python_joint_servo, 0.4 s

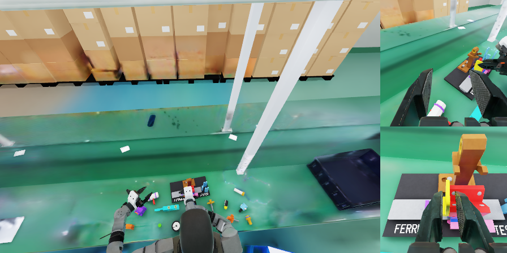R joints -37 -7 51 -3 53 24 -66, 321 32 85, 86 10 -50, 11 -99 -1, 14. L joints 32 89 20 0 -81 -12 -47, 280 252 233, 73 -64 -24, -65 -76 0, 45. Camera -47 25 1129, 66 -4 -75, -7 -100 -1
right.servo_j([-0.638, -0.126, 0.897, -0.051, 0.932, 0.427, -1.149])
right.gripper.move(0.014)
left.servo_j([0.557, 1.545, 0.347, -0.003, -1.407, -0.210, -0.827])
left.gripper.move(0.045)

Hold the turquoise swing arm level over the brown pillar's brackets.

right.servo_j([-0.610, -0.137, 0.906, -0.129, 0.936, 0.447, -1.198])
left.servo_j([0.396, 1.532, 0.135, 0.100, -1.299, -0.308, -0.909])
left.gripper.move(0.036)
